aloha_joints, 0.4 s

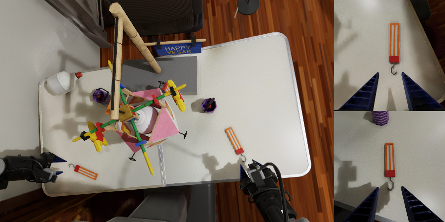R joints 45 -69 14 -116 -23 2 -74, 171 -357 74, 60 26 -76, 43 -90 2, 47. L joints 14 96 -29 -103 -70 -44 26, 138 421 101, -13 -31 -94, -95 31 3, 47. Camera 284 -201 903, 11 19 -98, 0 -98 -19
[0.238, 1.672, -0.511, -1.802, -1.230, -0.769, 0.452, 0.46, 0.781, -1.211, 0.245, -2.032, -0.405, 0.037, -1.288, 0.45]

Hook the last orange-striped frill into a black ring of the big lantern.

[0.225, 1.683, -0.535, -1.821, -1.306, -0.766, 0.409, 0.47, 0.799, -1.199, 0.231, -2.037, -0.401, 0.054, -1.289, 0.46]
